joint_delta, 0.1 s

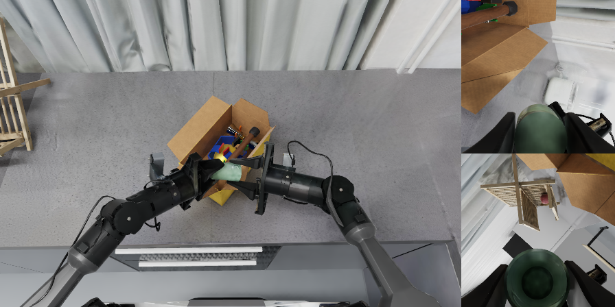R joints 16 79 -58 88 52 36, 296 -21 231, 33 92 -21, -74 12 -66, 43. L joints -35 71 -63 -44 25 -48, 293 22 244, 57 -73 -37, 30 -24 92, 36. Camera 6 -14 864, 47 0 -88, 0 -100 0

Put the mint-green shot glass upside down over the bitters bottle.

R507496498514535503495 L499513498509497491495
